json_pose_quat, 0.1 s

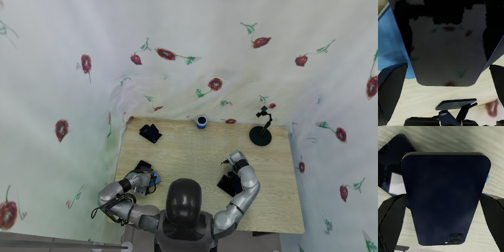R 266 -239 57, -15 -8 -98, 41 -91 1, 70. L 241 240 38, 40 18 -90, 8 97 23, 82. Camera -86 -6 1206, 48 3 -87, 9 -100 1
{"right": {"position": [0.266, -0.239, 0.057], "rotation": [0.025, 0.975, 0.206, -0.084], "gripper": 0.070}, "left": {"position": [0.241, 0.240, 0.038], "rotation": [0.196, 0.064, 0.973, 0.105], "gripper": 0.082}}

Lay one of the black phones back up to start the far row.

{"right": {"position": [0.268, -0.239, 0.059], "rotation": [0.026, 0.975, 0.206, -0.079], "gripper": 0.029}}
